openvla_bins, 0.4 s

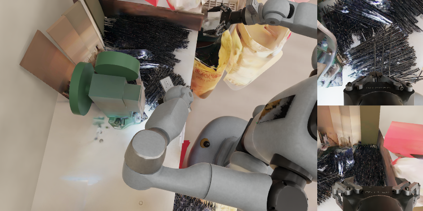R 200 -365 1182, -80 -6 60, 24 -94 23, 102. L 24 -36 1249, -15 -6 99, 89 -44 11, 3. Camera 1270, 0 -25 -97

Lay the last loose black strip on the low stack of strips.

128 128 128 128 128 128 255 122 107 141 128 131 140 0
